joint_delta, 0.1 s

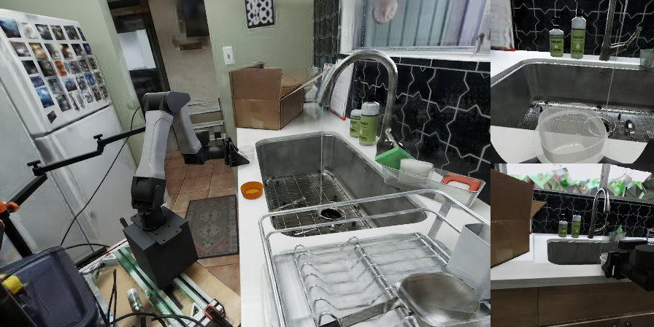R joints 24 127 47 68 64 9, 447 38 260, 76 -64 -10, -64 -77 4, 52. Camera -195 -624 687, 62 65 -43, 67 -73 -13

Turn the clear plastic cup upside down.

R494425521345496571494
